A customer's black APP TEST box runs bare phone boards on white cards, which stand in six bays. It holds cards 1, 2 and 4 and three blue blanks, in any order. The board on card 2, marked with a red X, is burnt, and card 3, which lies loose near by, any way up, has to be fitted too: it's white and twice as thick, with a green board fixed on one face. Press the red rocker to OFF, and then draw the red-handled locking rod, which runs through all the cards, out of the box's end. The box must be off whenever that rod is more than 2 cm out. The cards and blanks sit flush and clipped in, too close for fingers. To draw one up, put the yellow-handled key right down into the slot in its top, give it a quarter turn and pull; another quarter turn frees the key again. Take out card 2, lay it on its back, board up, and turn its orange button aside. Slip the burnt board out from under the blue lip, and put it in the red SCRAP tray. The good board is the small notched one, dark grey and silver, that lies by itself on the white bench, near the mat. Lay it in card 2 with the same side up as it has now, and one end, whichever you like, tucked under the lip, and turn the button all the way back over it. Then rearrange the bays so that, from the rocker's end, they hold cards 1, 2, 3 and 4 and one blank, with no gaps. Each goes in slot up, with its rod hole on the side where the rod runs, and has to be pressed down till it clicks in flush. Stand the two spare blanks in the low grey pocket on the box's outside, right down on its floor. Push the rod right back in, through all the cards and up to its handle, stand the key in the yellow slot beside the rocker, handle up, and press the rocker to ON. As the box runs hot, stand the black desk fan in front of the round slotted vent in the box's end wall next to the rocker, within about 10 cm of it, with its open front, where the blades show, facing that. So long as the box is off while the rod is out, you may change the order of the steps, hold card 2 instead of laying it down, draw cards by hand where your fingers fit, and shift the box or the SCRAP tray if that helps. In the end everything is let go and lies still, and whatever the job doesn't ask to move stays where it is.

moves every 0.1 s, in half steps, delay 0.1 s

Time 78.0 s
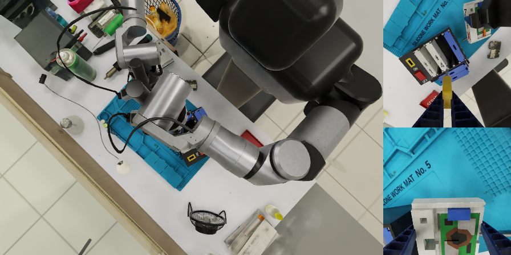C586 R467746291500593464477535591080e463677380 L492690269500600499502501600011e545627241

R481520505519496501490
R480520503521496502490
R482516502517498500490
R482516502517498500490
R481520505520496499490
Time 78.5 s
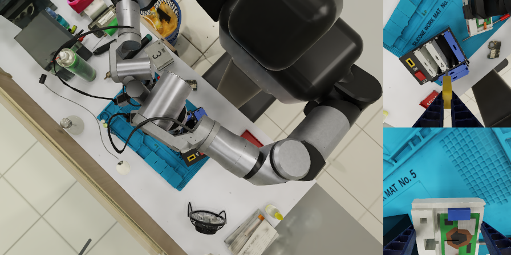C586 R462750292500598479474520595080e460679369 L492690269500600499502501600011e545627241

R479520505522496500490
R483516504517498500490
R486518503515498499490
R483524504517498500490
R486520503514498501490
